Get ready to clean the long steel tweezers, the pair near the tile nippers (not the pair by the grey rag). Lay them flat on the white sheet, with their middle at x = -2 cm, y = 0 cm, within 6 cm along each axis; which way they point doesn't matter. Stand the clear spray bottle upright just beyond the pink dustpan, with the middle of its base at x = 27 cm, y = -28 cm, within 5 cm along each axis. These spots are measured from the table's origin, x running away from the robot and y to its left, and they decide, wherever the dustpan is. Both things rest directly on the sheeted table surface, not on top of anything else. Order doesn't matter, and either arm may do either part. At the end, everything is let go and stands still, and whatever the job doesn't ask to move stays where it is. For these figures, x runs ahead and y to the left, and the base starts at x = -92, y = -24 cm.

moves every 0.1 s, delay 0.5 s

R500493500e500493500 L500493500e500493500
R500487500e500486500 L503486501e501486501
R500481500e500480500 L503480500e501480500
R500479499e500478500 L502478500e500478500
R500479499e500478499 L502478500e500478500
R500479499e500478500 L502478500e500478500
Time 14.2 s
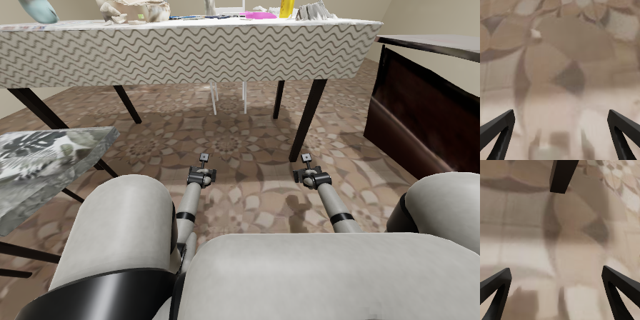C546 R591662374515569571597476502090e578604260 L450662376489569571598519496089e459604261

R500478500e500478500 L501478501e501478501
R500478500e500478500 L501477501e501478501
R500478499e500478500 L502478500e500478500
R500479499e500478499 L502478500e500477500
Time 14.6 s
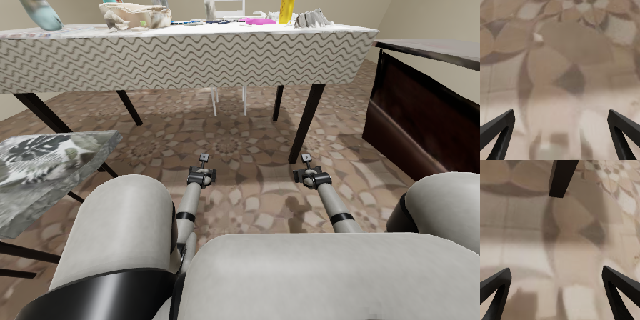C546 R591662374515569571597476502090e578605260 L450662376489569571598519496089e459605261

R500479499e500478500 L502478500e500477500
R500478500e500478500 L502478500e500477500
R500478500e500478500 L501478500e501478500
R500478500e500478500 L501477501e500478500
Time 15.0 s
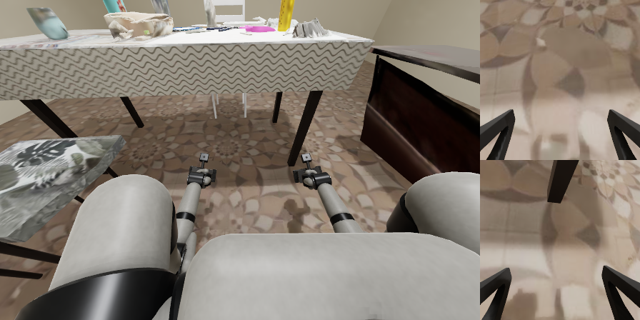C546 R591662374515569571597476502090e578605260 L450662376489569571598519496089e459605261

R500478499e500478500 L502478501e500478500
R500478499e500478500 L502478500e501477500
R500478499e500477500 L502478500e501477500
R500478500e500477500 L502477501e500477500
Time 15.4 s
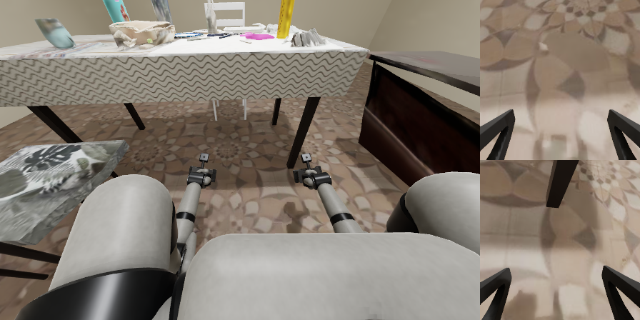C546 R591662374515569571597476502090e578605260 L450662376489569571598519496089e459605261

R500478500e500478500 L502477501e500478500
R499478500e500478500 L502478500e500478500
R500479499e500478500 L502478500e501478500
R500479499e500478500 L501478500e501477500
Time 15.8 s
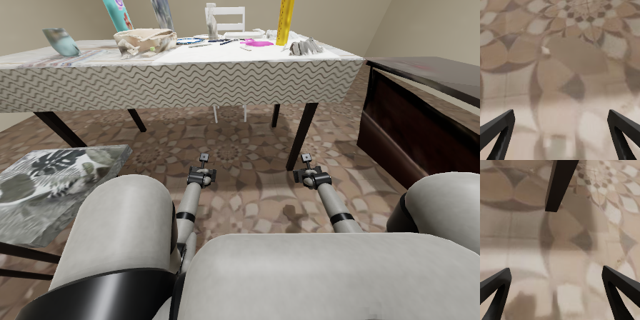C546 R591662374515569571597476502090e578605260 L450662376489569571598519496089e459605261

R500478499e500478500 L502478500e500477500
R500478500e500478500 L502478500e500477500
R500478500e500478500 L502478501e501478500
R500478500e500478500 L501478501e501478501
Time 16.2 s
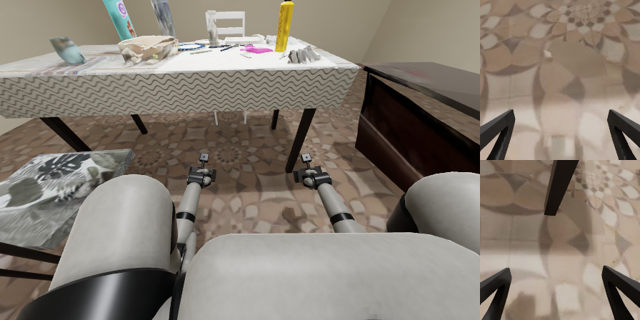C546 R591662374515569571597476502090e578605260 L450662376489569571598519496089e459605261

R500479499e500478500 L502478500e500478500
R500478499e500478500 L502477500e500477500
R499478500e500478500 L502478500e500477500
R499478500e500478500 L502477501e501477501
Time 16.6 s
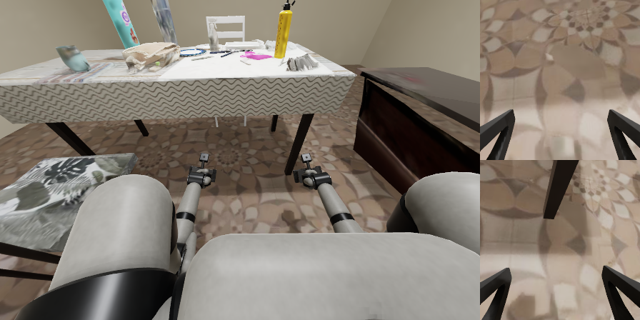C546 R591662374515569571597476502090e578605260 L450662376489569571598519496089e459605261

R500478499e500478500 L501477501e501478500
R500479499e500478499 L502478500e500478500
R500479499e500478500 L502478500e500477500
R500478499e500477500 L502478500e500477500
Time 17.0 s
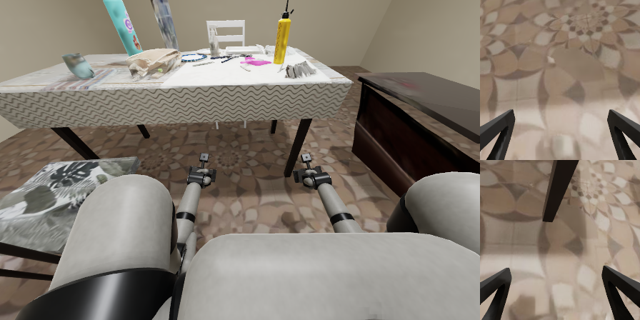C546 R591662374515569571597476502090e578605260 L450662376489569571598519496089e459605261

R500478500e500477500 L502477500e501477500
R500478500e500478500 L501477501e501478500
R500478500e500478500 L502478501e500478500
R500479499e500478500 L502478500e500478500
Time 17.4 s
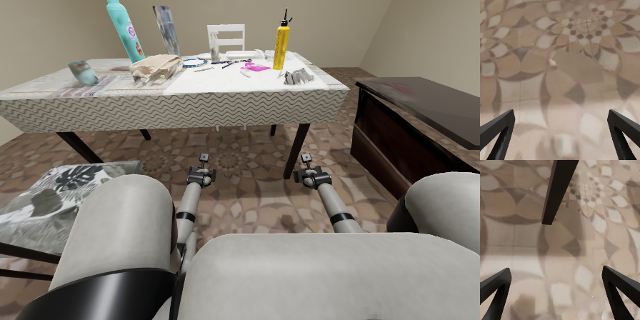C546 R591662374515569571597476502090e578605260 L450662376489569571598519496089e459605261

R500479499e500478500 L502478500e500478500
R500478499e500478500 L502478500e501477500
R500478500e500478500 L501478501e501477500
R500478500e500478500 L502478501e500478500
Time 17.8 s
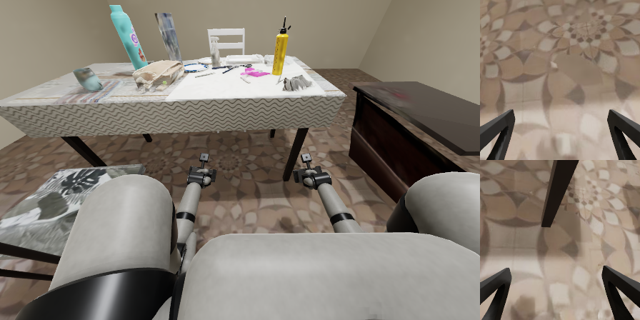C546 R591662374515568571597476502090e578605260 L450662376489569571598519496089e459605261

R500478499e500478500 L502477500e500478500
R500479499e500478499 L502478500e500478500
R500478499e500477500 L502478500e501477500
R500478499e500477500 L502477501e501477500
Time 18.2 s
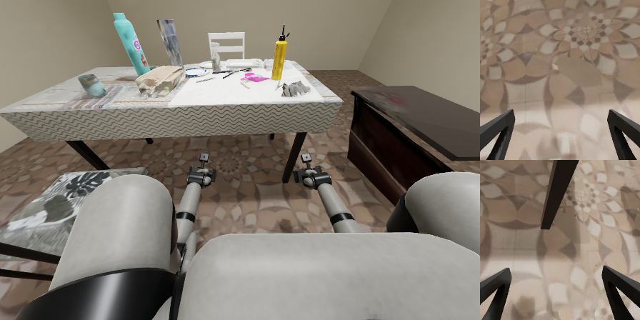C546 R591662374515568571597476502090e578605260 L450662376489569571598519496089e459605261

R500478499e500478500 L502477501e500477500
R500479500e500478500 L501477500e500478500
R500479500e500478500 L502478500e500478500
R500478500e500478500 L502478501e501478501
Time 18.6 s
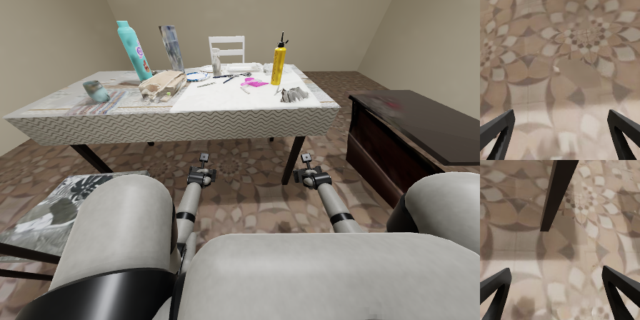C546 R591662374515568571597476502090e578605260 L450662376489569571598519496089e459605261

R500479499e500478500 L502478501e501478500
R500478499e500478500 L502478500e500477500
R500478499e500478500 L502478500e500477500
R500478499e500478500 L502478500e500477500
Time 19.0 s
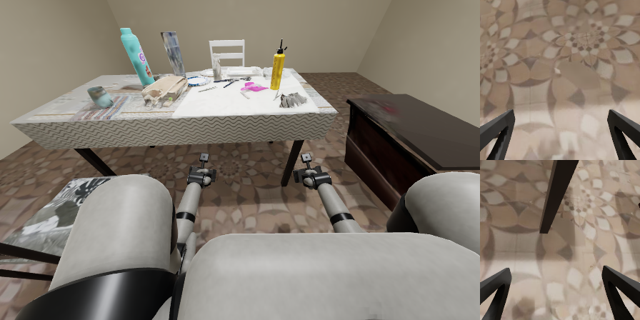C546 R591662374515568571597476502090e578605260 L450662376489569571598519496089e459605261

R500478500e500478500 L502477500e501478500
R500478500e500478500 L501477500e501478500
R500479499e500478500 L502478501e500478501
R500485499e500484500 L502484500e500483500
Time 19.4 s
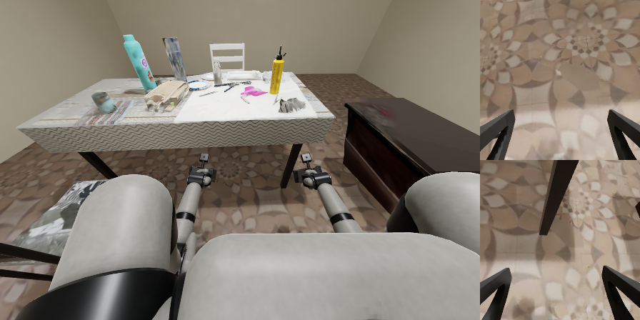C546 R591662374515568571597476502090e578605260 L450662376489569571598519496089e459605261

R500491499e500491500 L502491500e501490500
R500496500e500496500 L501496500e501496500
R500498500e500497500 L502499500e501497501
Re500497500 L502499500e501497501
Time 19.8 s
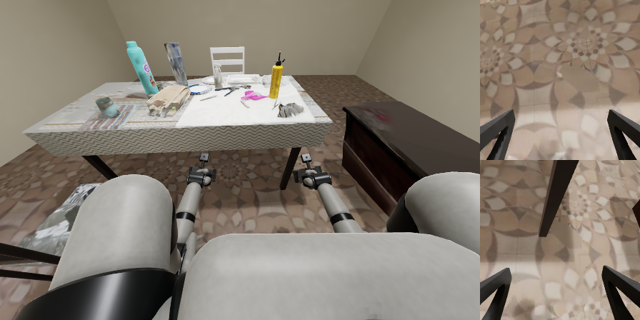C546 R591662374515568571597476502090e578605260 L450661376489569571598519496089e459605261

Re500497500 Le501497501
hold
L502499500
R501500498 L502499500
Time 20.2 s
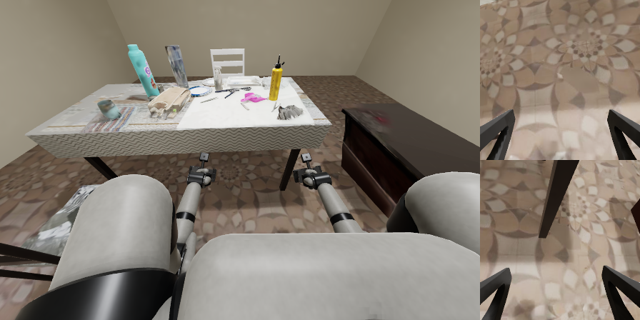C546 R591662374515568571597477502090e578604260 L450661376489569572598519496089e459604261

R501500498
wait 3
R501499499
R501498500
R502498500
R502498500
hold
R501492500e500492500 L500492500e500492500
R500485500e500485500 L500485500e500485500
R500480500e500479500 L500479500e500479500
R500478500e500478500 L500478500e500478500
R500478499e500477500 L500478500e500477500
R500478499e500478500 L500478500e500478500
R501477500e500478500 L500477500e500478500
R501477501e501478500 L500477500e500478500
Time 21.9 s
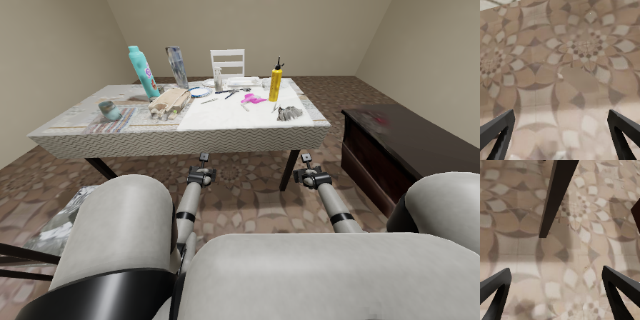C546 R591662374515569571597477502090e579605259 L450661376489569571598519496089e459605261

R500478500e501477500 L500478500e500478500
R501478500e500478500 L500477501e500478500
R502478499e500478500 L500477501e500477500
R500478500e500478500 L500478500e500478500
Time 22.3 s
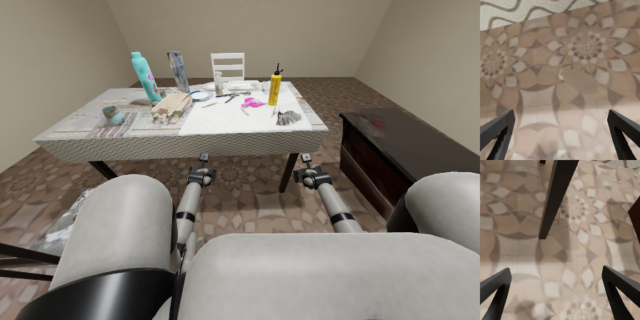C546 R590662374515569571597477502090e579605259 L450661376489569571598519496089e459605261

R499478500e500477500 L500477500e500478500
R501478500e500477500 L500477500e500478500
R501478500e500477500 L500478500e500477500
R501478500e500478500 L500478500e500478500
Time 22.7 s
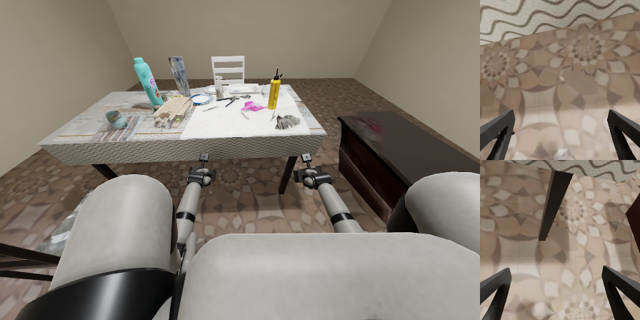C546 R591662374514569571597477502090e579605259 L450661376489569571598519496089e459605261

R501478500e500478500 L500477501e500478500
R500478500e500478500 L500477501e500478500
R500483500e500483500 L500483500e500483500
R501490499e500490500 L500490500e500490500
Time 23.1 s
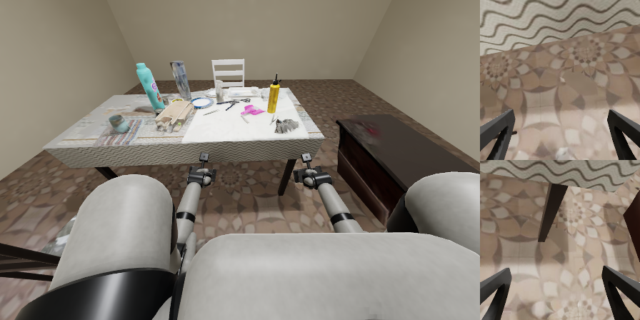C546 R591662374514569571597477502090e579605259 L450661376489569571598519496089e459605261

R501496500e500495500 L501495500e500495500
Re499496500 L500498500e500496500
Re499497500 L500498500e500497500
Re499497500 L500498500e501497500
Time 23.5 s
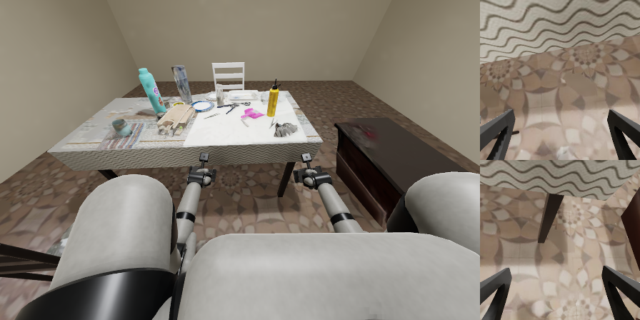C546 R591662374514569571597477502090e579606259 L450661376489569571598519496089e459606261

hold
L500498501
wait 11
R500491493503499501500 L503489500502501499500
R500484487506498503500 L505481501505503497500
R500472476511496505500 L509467501509505495500
R501468467513495506500 L511462499510506494500
R498463462515493506500 L512455500512507493500
R496463461515493507500 L513453501512507492500
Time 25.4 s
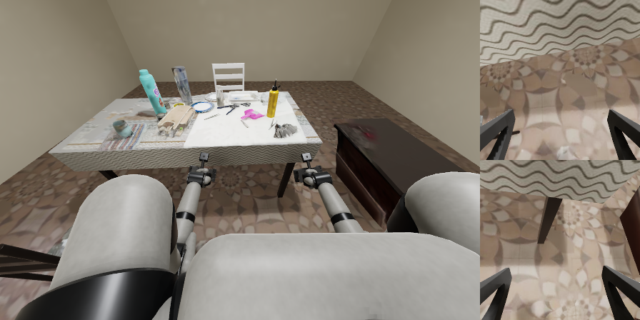C546 R590660374514567572597477502090e580605256 L451659376490568572598519496089e458605259

R496462461515493507500 L513452501513507492500
R495461462515493507500 L515452502513507492500
R494460461516492507500 L514454502512507493500
R493460461516492507500 L513455503512507493500
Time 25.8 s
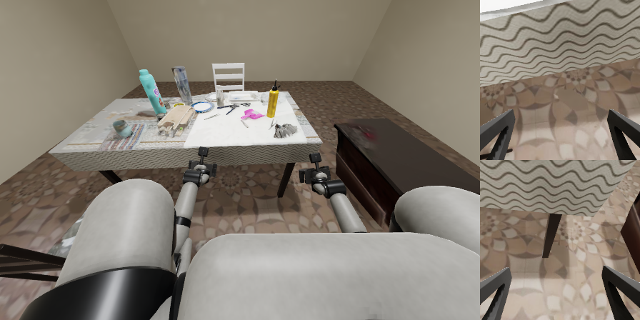C546 R591646364506553584599484503090e582607240 L456644377501558582599512490089e456606254

R493462463515493507500 L510464502509505494500
R494461465515494507500 L508474501507504496500
R496468473512495506500 L505487500503503498500
R497476479509497505500 L501496499
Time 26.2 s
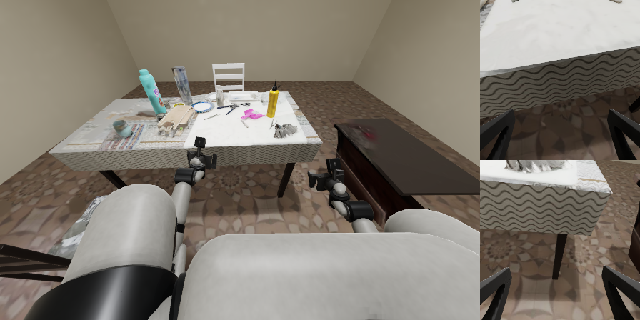C546 R592629350495532595599492508090e581607219 L461624379515541590598504482089e454607250

R497486489505498503500
R497491496503499502500
R498494499
R499494499
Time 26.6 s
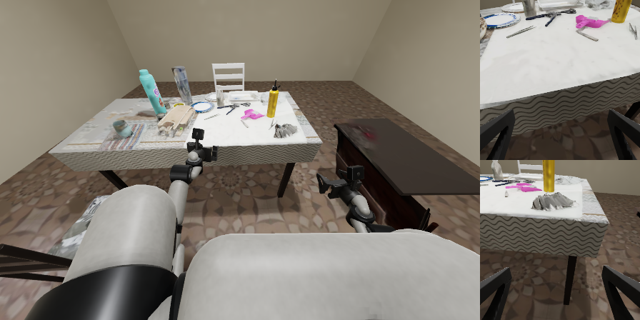C546 R591615336484513598599497516090e577604205 L464613380522531592597501476089e454607249

R499494499
R499494499
R499494499
R499494500
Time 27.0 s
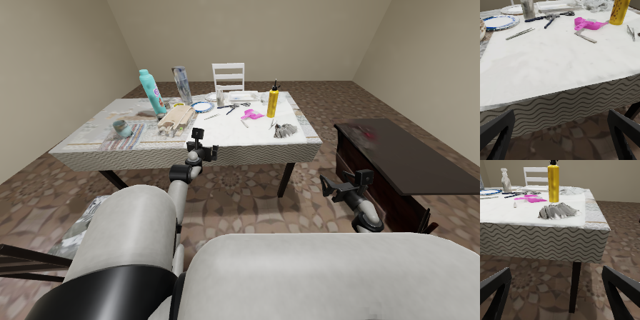C546 R590613334483510598598499518090e575603201 L464613380523531592597501476089e454607249

R499495499
R499495500
R499495500
R499496500
R499496500
R499496500
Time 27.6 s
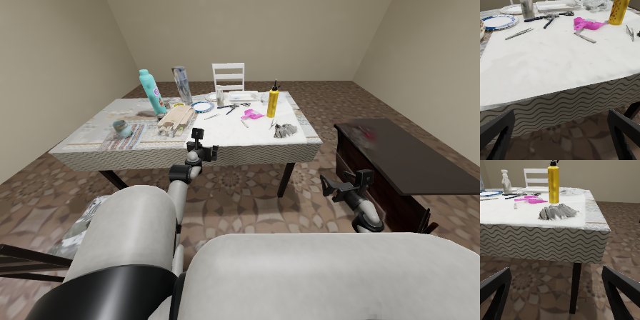C546 R590613334482509598598499518090e574603201 L464613379523531592597501476089e454607249

R499496500
R499496500
R499496500
R499497500
R499497500
R499497500
R499497500
R499498500
R500498500
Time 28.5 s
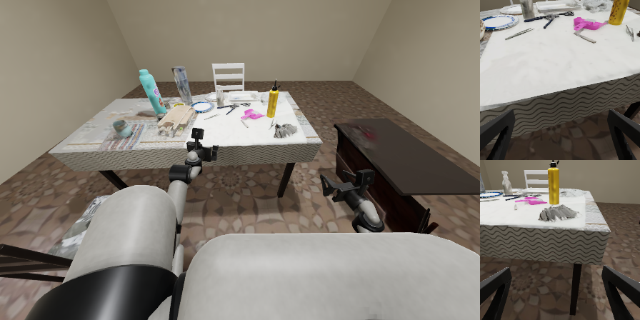C546 R590612334482508598598500518090e574603202 L464613379523531592597501476089e454607249

R500498500
hold
hold
R500498500
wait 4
B505501500
B510501500
B515501500
B518502500
L500498500 B520502500
L500498500 B520502500
B519502500
B519502500
B519503500
B519503500
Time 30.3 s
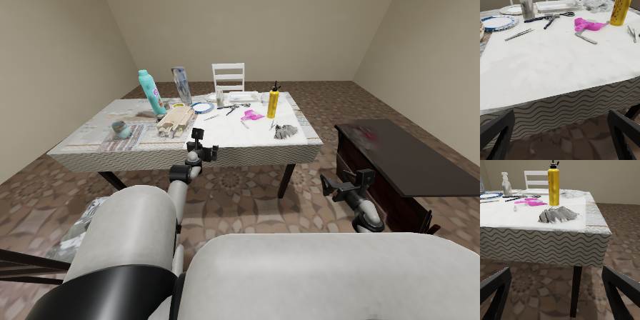C546 R590612334482508598598500518090e574603201 L464614379523531592597501476089e454607249

B520503500
B520502500
B520502500
B519502500
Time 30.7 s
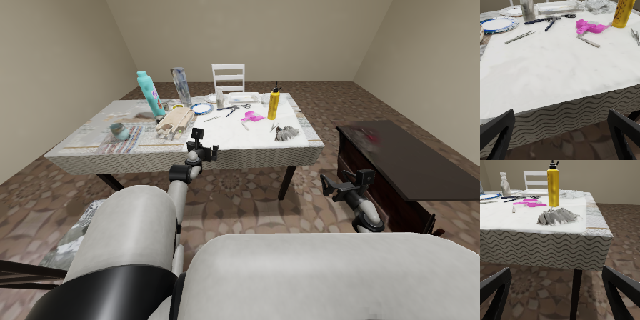C546 R590612334482508598598500518090e574603201 L464613379523531592597501476089e454607249

B519503500
B519503500
B519503500
B519502500
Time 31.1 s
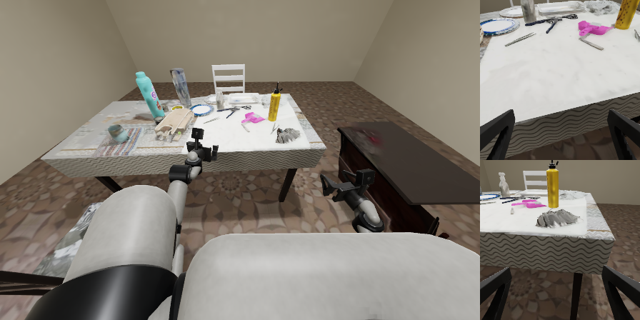C546 R590612334482508598598500518090e574603201 L464613379523531592597501476089e454607249

B519502500
B519502500
B519502500
B520503500
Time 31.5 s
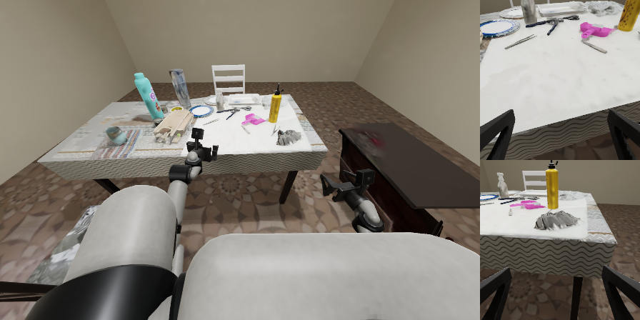C546 R590612334482508598598500518090e574603201 L464613379523531592597501476089e454607249

B520503500
B520503500
B519503500
B519502500
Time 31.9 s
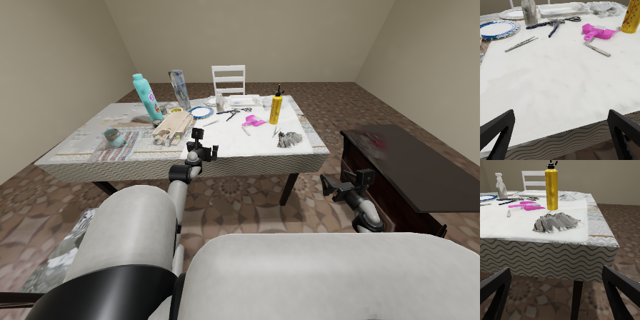C546 R590612334482508598598500518090e574603201 L464613379523531592597501476089e454607249

B519502500
B519502500
B519502500
B519503500
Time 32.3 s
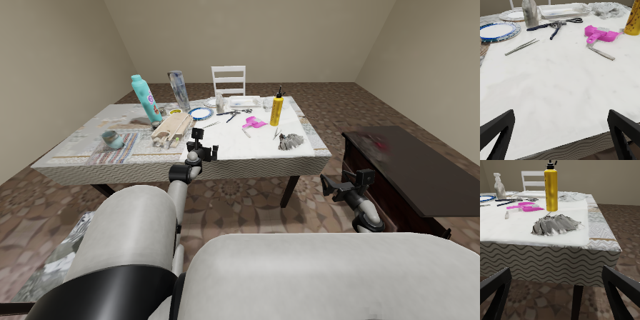C546 R590612334482508598598500518090e574603201 L464613379523531592597501476089e454607249

B519503500
B519503500
B520502500
B520502500
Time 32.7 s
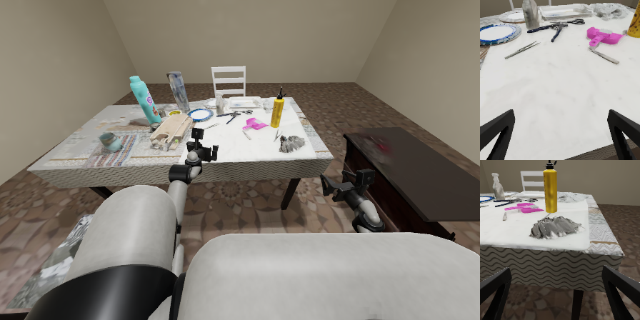C546 R590612334482508598598500518090e574603201 L464613379523531592597501476089e454607249

B520502500
B519502500
B519503500
B519503500
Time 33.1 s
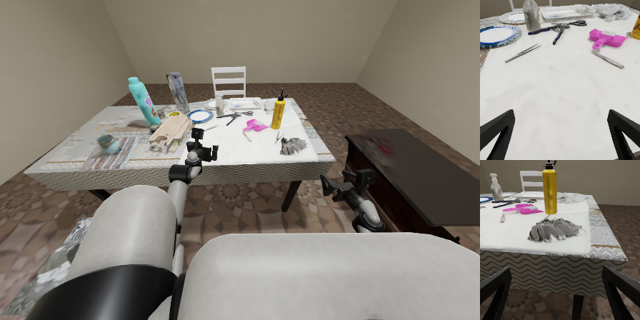C546 R590612334482508598598500518090e574603201 L464613379523531592597501476089e454607249

B519503500
B519502500
B519502500
B519502500
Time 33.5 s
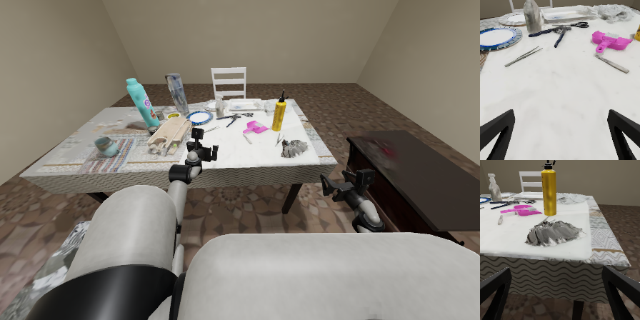C546 R590612334482508598598500518090e574603201 L464613379523531592597501476089e454607249

B520502500
B520503500
B520503500
B520503500
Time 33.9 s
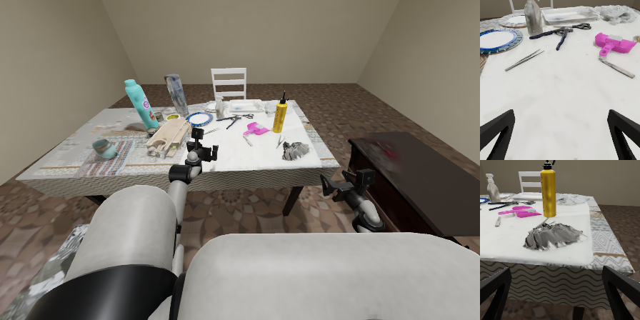C546 R590612334482508598598500518090e574603201 L464613379523531592597501476089e454607249

B519502500
B519502500
B519502500
B519503500
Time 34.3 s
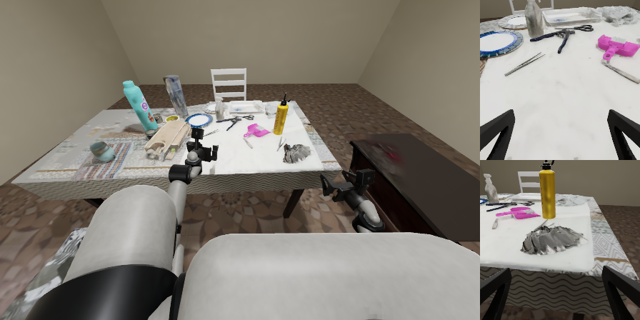C546 R590612334482508598598500518090e574603201 L464613379523531592597501476089e454607249

B519503500
B519503500
B519502500
B519502500
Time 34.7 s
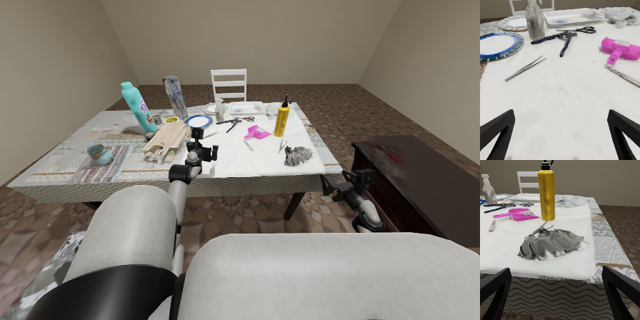C546 R590612334482508598598500518090e574603201 L464613379523531592597501476089e454607249

B519502500
B520502500
B520503500
B520503500
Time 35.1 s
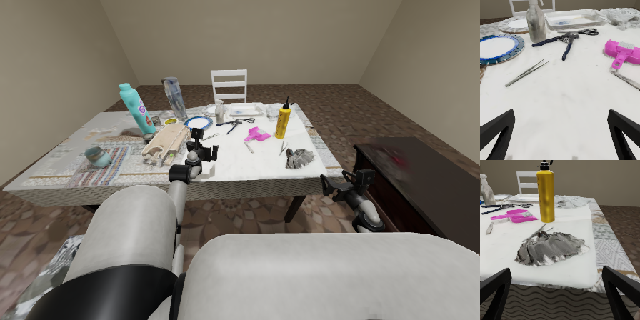C546 R590612334482508598598500518090e574603201 L464613379523531592597501476089e454607249

B520503500
B519502500
B519502500
B519502500
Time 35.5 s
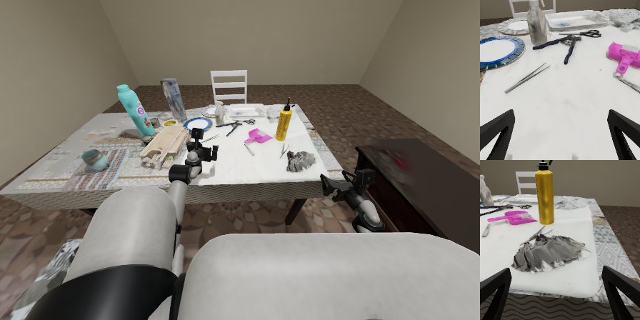C546 R590612334482508598598500518090e574603201 L464613379523531592597501476089e454607249

B519503500
B519503500
B519503500
B519502500
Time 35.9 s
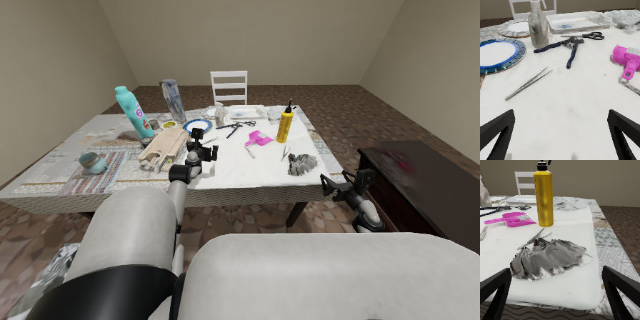C546 R590612334482508598598500518090e574603201 L464613379523531592597501476089e454607249

B519502500
B519502500
B519502500
B520503500
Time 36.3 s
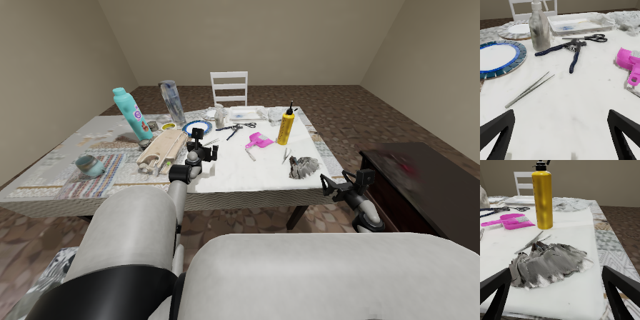C546 R590612334482508598598500518090e574603201 L464613379523531592597501476089e454607249

B520503500
B520503500
B519502500
B519502500
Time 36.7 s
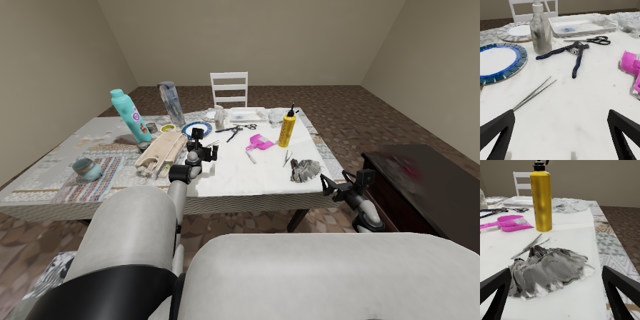C546 R590612334482508598598500518090e574603201 L464613379523531592597501476089e454607249

B519502500
B519503500
B519503500
B519503500
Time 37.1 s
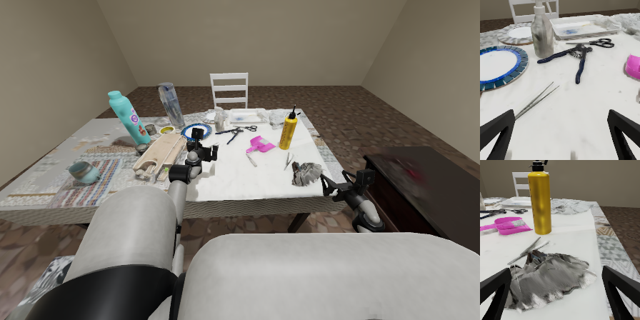C546 R590612334482508598598500518090e574603201 L464613379523531592597501476089e454607249

B519502500
B519502500
B520502500
B520502500
